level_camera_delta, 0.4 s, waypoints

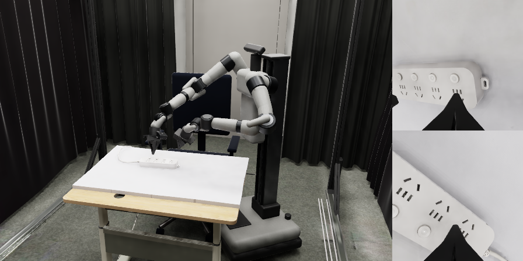R -228 739 1684, -7 91 -41, -84 -28 -47, 0. L -88 713 1686, -36 89 30, 84 44 -31, 0. Camera 816, 0 34 94, 100 0 0

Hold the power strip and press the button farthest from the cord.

R494504501493510497500 L483512504504492503500
